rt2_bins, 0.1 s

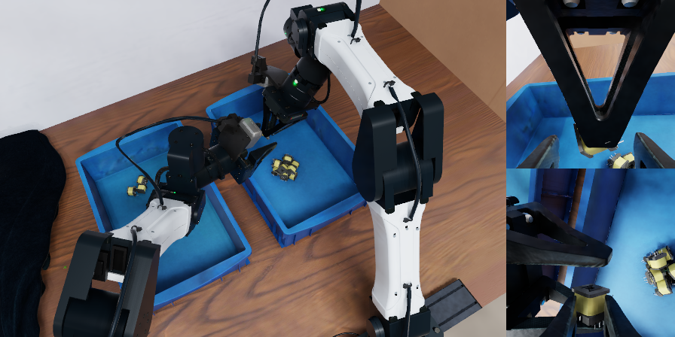R 418 -248 173, 7 48 -87, 22 -86 -46, 14. L 419 -233 152, 18 -97 -14, -97 -16 -16, 47. Camera -16 12 834, 47 -24 -85, -46 -89 0

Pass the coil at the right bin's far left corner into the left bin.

0 128 128 128 128 128 128 230 128 128 128 128 128 128 230
